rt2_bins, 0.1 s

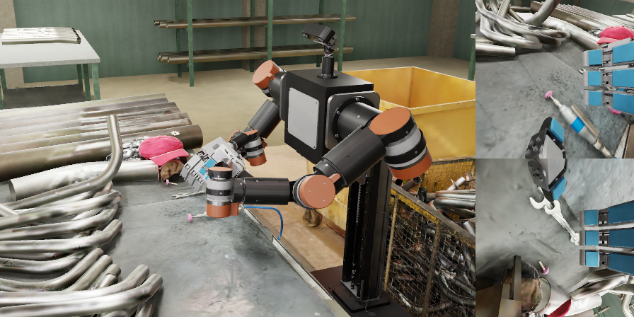R 422 -104 36, 32 -42 -85, -95 -15 -28, 38, tips -99 -62 138, -100 -113 136, -75 -130 133, -49 -146 130. L 458 120 112, 62 -23 -75, -9 -97 22, 51, tips -103 62 138, -106 127 140, -78 140 137, -49 153 133. Camera 944 1679 823, -32 -88 -34, -94 34 0

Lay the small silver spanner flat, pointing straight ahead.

0 128 127 126 128 128 128 183 128 128 128 128 128 128 128 128 128 128 128 128 128 128 128 128 128 128 160 128 128 128 128 128 128 128 128 128 128 128 128
